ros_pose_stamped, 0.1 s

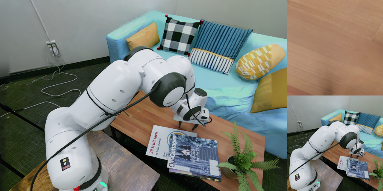R 560 -212 13, -1 0 -100, 41 -91 0, 80. Camera -26 -309 887, 55 42 -73, 60 -80 -1
pose: {position: {x: 0.5599, y: -0.2120, z: 0.0126}, orientation: {x: 0.978, y: 0.211, z: -0.003, w: 0.001}}
gripper: {position: 0.0799}

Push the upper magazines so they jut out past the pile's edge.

pose: {position: {x: 0.5393, y: -0.2265, z: 0.0067}, orientation: {x: 0.979, y: 0.203, z: 0.001, w: 0.000}}
gripper: {position: 0.0808}
